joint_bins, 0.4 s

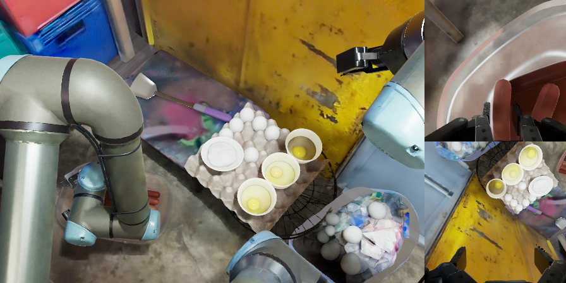R joints 45 -127 111 -96 -71 -42, 371 -264 727, 48 -1 -88, -2 100 -2, 87. L joints 83 -26 134 -197 -69 135, 371 395 38, 2 36 -93, 63 -73 -27, 31. Camera -17 16 1232, 46 -3 -89, -4 -100 1

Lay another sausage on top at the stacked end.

128 128 128 128 128 128 254 129 130 127 127 128 129 59
